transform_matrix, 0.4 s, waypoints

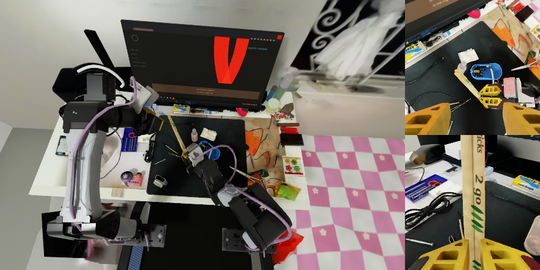R 322 52 105, 69 67 -27, 69 -72 -4, 8. L 349 136 341, 39 -61 -69, -66 -71 25, 42. Camera 46 -19 901, 41 1 -91, 5 -100 2
right matrix: 0.219 0.688 0.692 0.322 0.155 -0.724 0.672 0.052 0.963 -0.039 -0.265 0.105; gripper: 0.008
left matrix: 0.645 -0.655 0.393 0.349 -0.353 -0.712 -0.607 0.136 0.677 0.253 -0.691 0.341; gripper: 0.042

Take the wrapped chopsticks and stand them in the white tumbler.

right matrix: 0.066 0.733 0.677 0.330 0.089 -0.681 0.727 0.064 0.994 0.012 -0.110 0.143; gripper: 0.000
left matrix: 0.642 -0.657 0.394 0.349 -0.353 -0.711 -0.609 0.136 0.680 0.252 -0.688 0.341; gripper: 0.043
